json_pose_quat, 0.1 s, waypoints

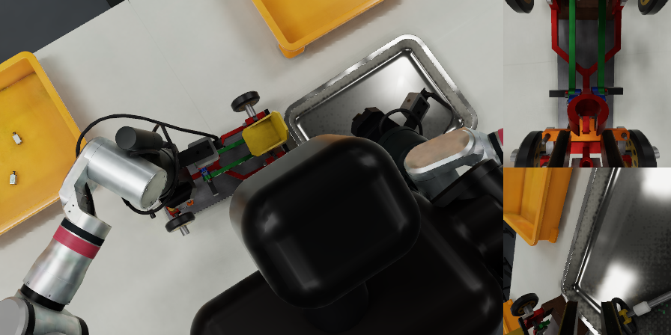R 229 -277 118, 65 -2 -76, -72 -32 -61, 21. L 325 72 136, -3 -30 -95, -100 9 0, 27. Camera 89 63 1285, 15 -9 -98, -53 -85 0
{"right": {"position": [0.229, -0.277, 0.118], "rotation": [0.195, -0.760, 0.550, -0.287], "gripper": 0.021}, "left": {"position": [0.325, 0.072, 0.136], "rotation": [0.113, 0.667, -0.729, 0.103], "gripper": 0.027}}

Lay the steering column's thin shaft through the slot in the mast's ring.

{"right": {"position": [0.221, -0.270, 0.082], "rotation": [0.144, -0.614, 0.737, -0.244], "gripper": 0.020}, "left": {"position": [0.325, 0.072, 0.135], "rotation": [0.112, 0.663, -0.733, 0.104]}}
